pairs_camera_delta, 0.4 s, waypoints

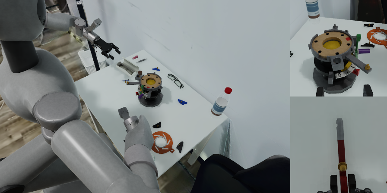R -64 227 917, -10 40 91, 88 -40 27, 14. L -169 -237 999, 79 61 -9, -56 65 -52, 50. Camera 878, 0 -63 -78

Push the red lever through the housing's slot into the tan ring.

R: position x=+0 y=-1 z=+0 rotation rx=+0.0 ry=+0.2 rz=-0.5 grip=-14 | L: position x=+0 y=+0 z=+0 grip=+1
